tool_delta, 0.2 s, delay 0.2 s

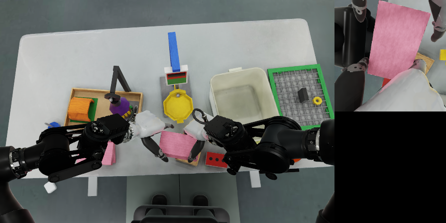R 44 801 129, -16 93 -34, -12 33 94, 76, tips 50 75 228, 58 172 219, 11 109 168, -6 123 161, -22 138 155. L -62 793 137, 35 87 -35, 17 31 93, 90, tips -65 62 229, -74 177 215, -16 105 170, 1 120 164, 17 134 159. Camera 869, -5 96 29, 100 5 0

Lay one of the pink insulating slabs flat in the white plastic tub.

R501500500500500500482t500500500i500500500l500500500 L526489445499500500503t500500500m500500500
